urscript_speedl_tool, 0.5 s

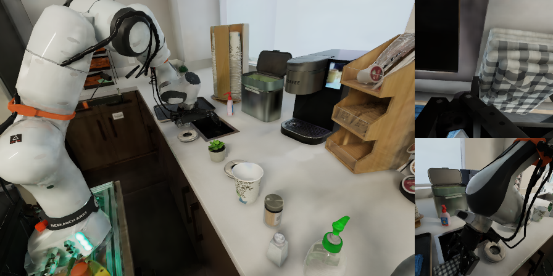R -187 462 1032, -31 79 53, -87 0 -50, 70. Camera 484, -4 49 87, 100 9 0

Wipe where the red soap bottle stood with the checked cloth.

speedl(in_tool([-0.005, -0.002, -0.002, 0.00, 0.00, 0.00]), a=5)
rq_move(0)
